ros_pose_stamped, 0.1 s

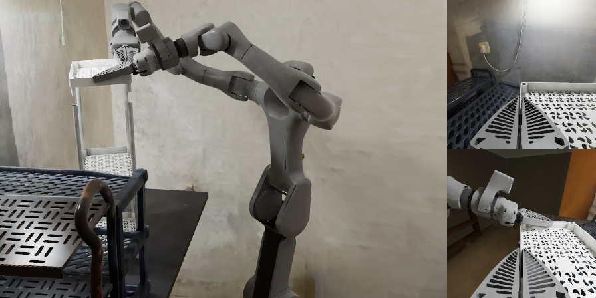R 341 -112 636, 36 85 -38, 92 -38 0, 3. L 482 -16 636, 88 -36 -31, -38 -92 0, 3. Base. Camera 1066 1421 969, -55 -76 -34, -81 58 0
right_pose: {position: {x: 0.3405, y: -0.1120, z: 0.6357}, orientation: {x: -0.690, y: -0.461, z: -0.466, w: 0.309}}
right_gripper: {position: 0.0032}
left_pose: {position: {x: 0.4820, y: -0.0161, z: 0.6364}, orientation: {x: 0.793, y: -0.158, z: 0.577, w: 0.114}}
left_gripper: {position: 0.0035}
base: {forward: 0.0000, left: 0.0000, turn_left: 0.000}

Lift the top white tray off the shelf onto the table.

right_pose: {position: {x: 0.3397, y: -0.1122, z: 0.6381}, orientation: {x: -0.689, y: -0.461, z: -0.467, w: 0.308}}
right_gripper: {position: 0.0000}
left_pose: {position: {x: 0.4813, y: -0.0164, z: 0.6390}, orientation: {x: 0.792, y: -0.158, z: 0.578, w: 0.114}}
left_gripper: {position: 0.0000}
base: {forward: -0.0002, left: -0.0001, turn_left: 0.000}
